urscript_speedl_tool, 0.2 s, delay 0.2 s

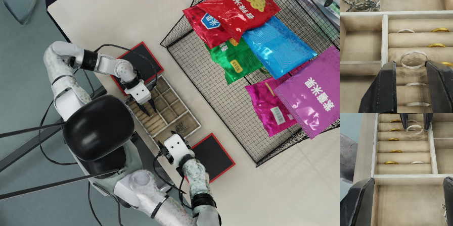R -5 1139 136, -49 56 67, 80 0 59, 45. L -57 1184 228, 51 50 -70, -81 0 -59, 18. Camera 1220, 0 98 19, 100 0 0

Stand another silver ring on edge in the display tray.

speedl(in_tool([0.000, 0.000, 0.000, 0.00, 0.00, 0.00]), a=5) # right
rq_move(114) # right
speedl(in_tool([0.008, 0.000, 0.008, 0.00, 0.00, 0.00]), a=5) # left
rq_move(215) # left
